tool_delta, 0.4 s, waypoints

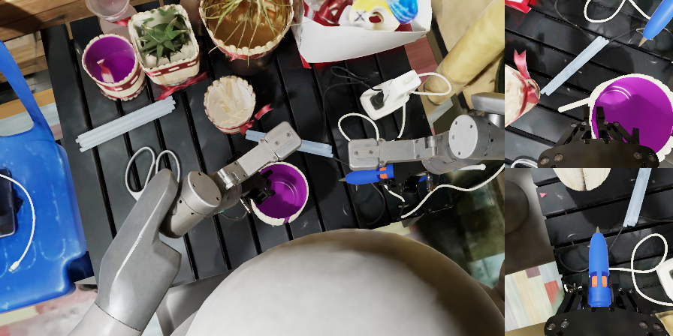R 224 1145 182, -35 94 -3, -4 2 100, 25. L 18 1143 182, 42 85 32, 59 0 -80, 7. Camera 1267, 0 99 16, 100 0 0

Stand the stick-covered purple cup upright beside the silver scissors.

R512506511500495499475 L454485473508500486493
